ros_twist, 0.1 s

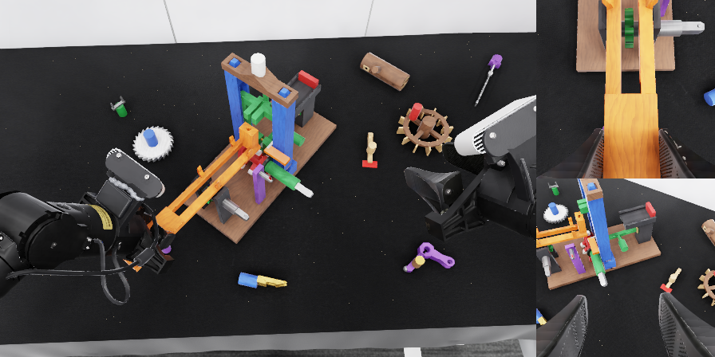R 224 -177 296, 67 41 -61, 51 -86 -2, 48. L 231 156 131, 33 -28 -90, -65 -76 0, 36. Camera 2 -3 704, 47 0 -88, -4 -100 -2

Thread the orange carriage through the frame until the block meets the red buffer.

right_twist: {linear: {x: 0.000, y: 0.000, z: 0.000}, angular: {x: 0.00, y: 0.00, z: 0.00}}
right_gripper: {position: 0.048}
left_twist: {linear: {x: 0.023, y: -0.020, z: -0.003}, angular: {x: -0.07, y: -0.05, z: -0.03}}
left_gripper: {position: 0.000}
